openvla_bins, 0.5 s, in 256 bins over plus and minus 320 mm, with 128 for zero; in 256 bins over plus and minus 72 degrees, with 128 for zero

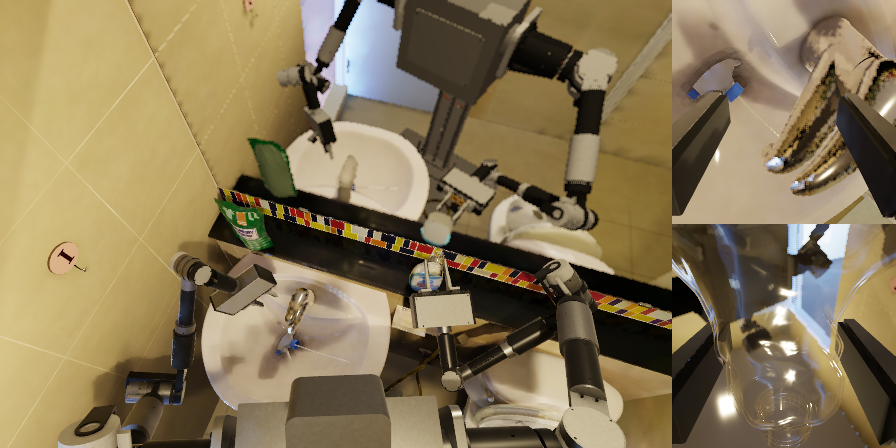R 266 109 1068, -7 -96 28, -100 6 -3, 42. L -199 218 1155, 37 36 86, 80 -59 -10, 43. Camera 1153, -1 -49 -87

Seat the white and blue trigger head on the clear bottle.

128 128 128 128 128 128 109 125 128 129 128 127 124 134
